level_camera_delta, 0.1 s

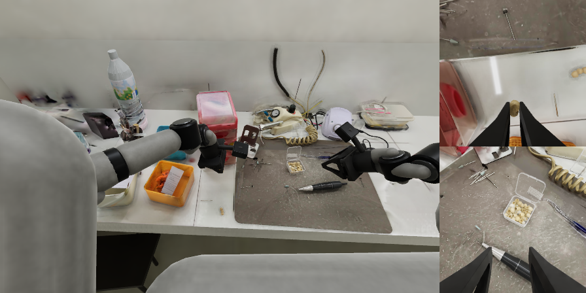R 327 506 422, -43 71 55, 79 0 62, 35. L -2 553 435, 28 96 1, -18 6 -98, 9. Base. Camera 647, 0 72 70, 100 1 0

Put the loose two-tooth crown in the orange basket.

R500500500500500500501 L471498496498503499493 B500500500
